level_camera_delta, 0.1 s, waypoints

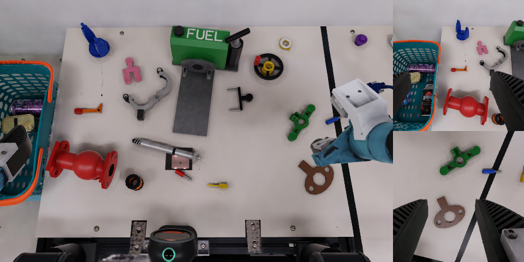R 274 528 141, 1 95 30, 91 -13 39, 53. L -310 376 104, -1 64 77, 100 0 1, 94. Camera 709, -1 96 28, 100 1 0

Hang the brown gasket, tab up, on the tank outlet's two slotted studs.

R499541500485487492499
